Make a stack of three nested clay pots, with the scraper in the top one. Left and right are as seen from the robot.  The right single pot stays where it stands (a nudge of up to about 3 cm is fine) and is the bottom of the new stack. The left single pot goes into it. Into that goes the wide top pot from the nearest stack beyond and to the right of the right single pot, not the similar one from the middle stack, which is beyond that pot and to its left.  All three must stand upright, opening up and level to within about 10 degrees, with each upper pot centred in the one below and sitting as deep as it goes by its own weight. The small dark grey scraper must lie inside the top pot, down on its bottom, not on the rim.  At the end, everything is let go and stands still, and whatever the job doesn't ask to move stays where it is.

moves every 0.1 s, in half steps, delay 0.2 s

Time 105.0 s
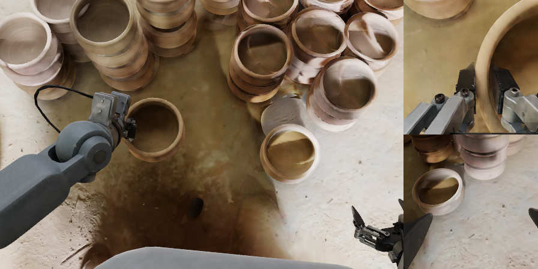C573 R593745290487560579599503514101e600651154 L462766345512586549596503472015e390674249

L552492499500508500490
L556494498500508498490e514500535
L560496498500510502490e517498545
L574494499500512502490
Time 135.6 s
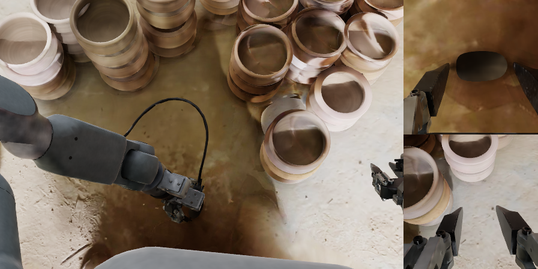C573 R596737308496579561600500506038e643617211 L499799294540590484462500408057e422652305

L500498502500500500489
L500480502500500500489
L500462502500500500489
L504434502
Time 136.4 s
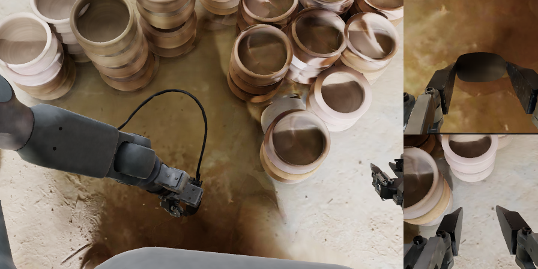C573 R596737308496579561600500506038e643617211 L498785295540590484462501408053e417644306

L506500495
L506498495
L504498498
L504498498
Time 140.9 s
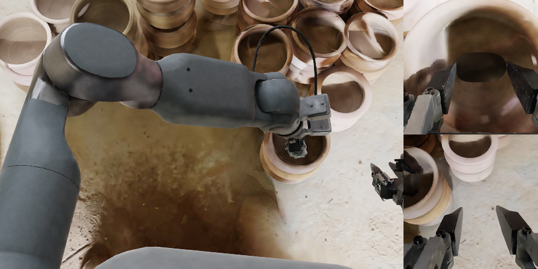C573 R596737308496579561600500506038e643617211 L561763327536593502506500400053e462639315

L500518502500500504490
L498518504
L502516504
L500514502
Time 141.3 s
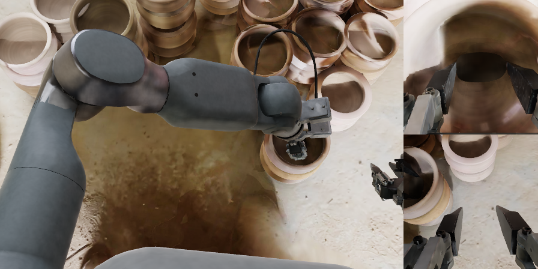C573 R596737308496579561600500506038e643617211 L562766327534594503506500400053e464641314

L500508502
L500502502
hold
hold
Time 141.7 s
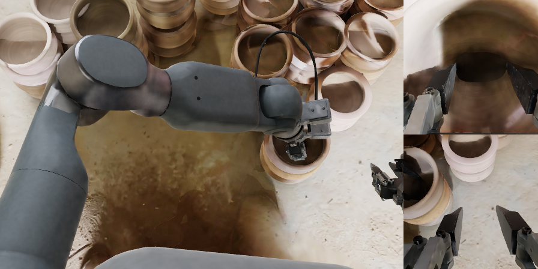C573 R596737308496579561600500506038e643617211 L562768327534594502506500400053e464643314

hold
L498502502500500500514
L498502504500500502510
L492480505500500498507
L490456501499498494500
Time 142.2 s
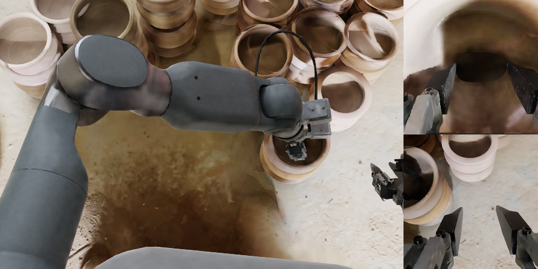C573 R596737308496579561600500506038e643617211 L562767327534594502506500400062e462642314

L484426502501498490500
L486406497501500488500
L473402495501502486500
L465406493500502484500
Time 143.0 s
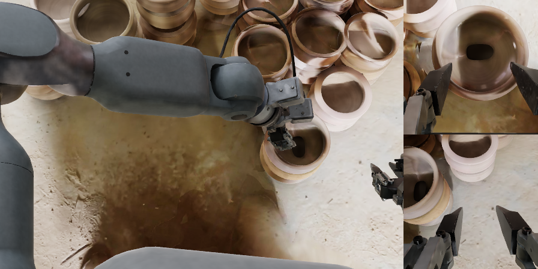C573 R596737308496579561600500506038e643617211 L546738327552585504507500400062e431627315

L426454487501502486500
L438462488501502486500
L467478493499500492500
L487494495
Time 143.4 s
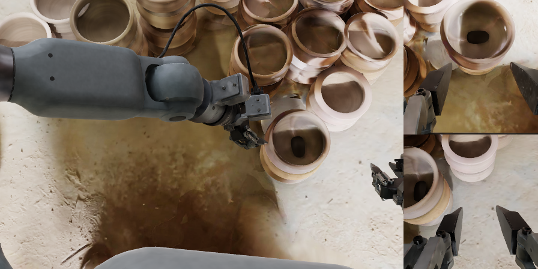C573 R596737308496579561600500506038e643617211 L534730326561579504507500400062e415622310

L502498496
hold
hold
hold
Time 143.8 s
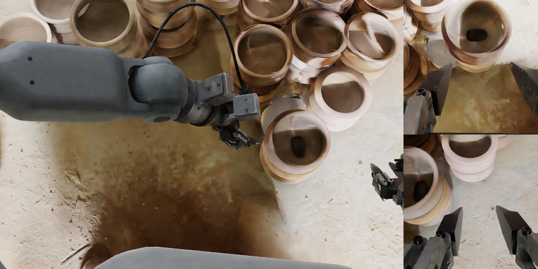C573 R596737308496579561600500506038e643617211 L532730325561579504507500400062e411620308

hold
hold
hold
hold
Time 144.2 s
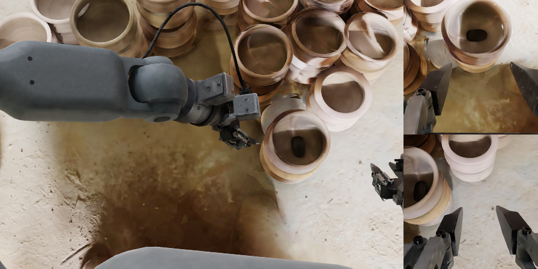C573 R596737308496579561600500506038e643617211 L532730325561579504507500400062e411620308

hold
hold
hold
hold
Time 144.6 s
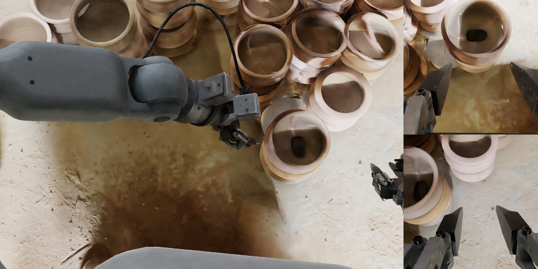C573 R596737308496579561600500506038e643617211 L532730325561579504507500400062e411620308

hold
hold
hold
hold
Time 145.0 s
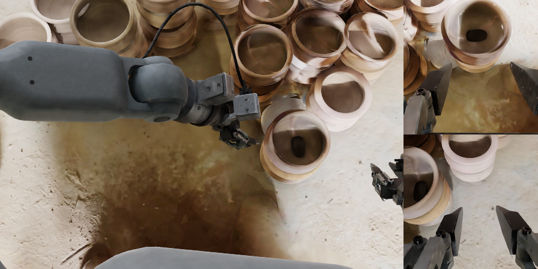C573 R596737308496579561600500506038e643617211 L532730325561579504507500400062e411620308

done
